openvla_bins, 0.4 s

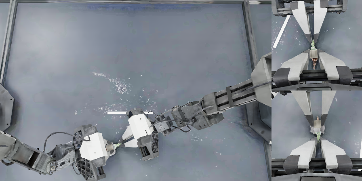R -38 160 763, -80 45 40, -34 -89 31, 5. L -82 171 739, 64 0 77, 32 91 -27, 16. Camera 795, 1 -29 -96

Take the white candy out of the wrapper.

129 129 129 129 128 127 0 128 128 127 128 128 128 36
